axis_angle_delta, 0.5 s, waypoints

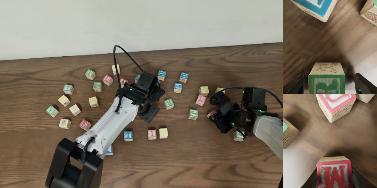R 418 -305 22, 42 25 -87, 51 -86 -1, 30. L 463 -46 15, 22 -21 -95, -70 -72 0, 57. Camera 168 -15 749, 45 -2 -89, -7 -100 -1

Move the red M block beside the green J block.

right position: 0.0 0.0 0.0; rotation: 0.48 -0.10 -0.87 0.5; gripper: 4.9
left position: 0.1 -0.1 0.9; rotation: -0.60 -0.62 -0.51 0.9; gripper: 1.7
